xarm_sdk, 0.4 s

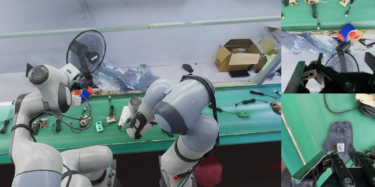R 268 -16 27, 0 1 -100, 97 -25 0, 30. L 352 288 404, 47 1 -88, 1 100 1, 88. Camera -194 -30 1113, 56 -2 -82, -7 -100 -3
right.set_servo_cartesian([267.8, -16.0, 27.1, -179.8, -0.6, 75.4])
right.set_gripper_position(286)
left.set_servo_cartesian([352.4, 287.8, 404.1, 179.3, 28.3, 179.4])
left.set_gripper_position(850)

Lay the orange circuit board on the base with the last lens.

right.set_servo_cartesian([283.3, -0.3, 69.5, -177.9, 1.7, 102.0])
right.set_gripper_position(850)
